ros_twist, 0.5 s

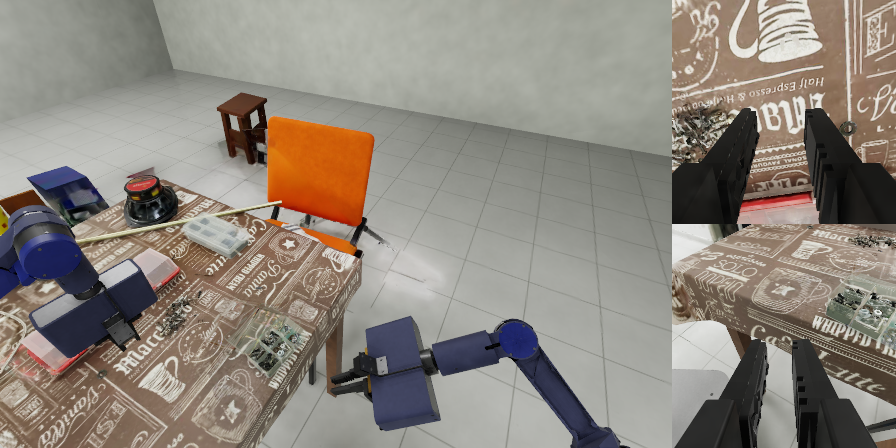R 522 -13 107, -2 88 -47, 100 2 -1, 11. L 608 383 100, 0 0 -100, -77 64 0, 20. Base. Camera 290 -2 657, 76 -1 -65, 0 -100 1

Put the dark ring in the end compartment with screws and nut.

right_twist: {linear: {x: 0.000, y: 0.000, z: 0.000}, angular: {x: 0.00, y: 0.00, z: 0.00}}
right_gripper: {position: 0.010}
left_twist: {linear: {x: 0.000, y: 0.000, z: 0.000}, angular: {x: 0.00, y: 0.00, z: 0.00}}
left_gripper: {position: 0.019}
cmd_vel: {linear: {x: 0.045, y: -0.020}, angular: {z: -0.014}}
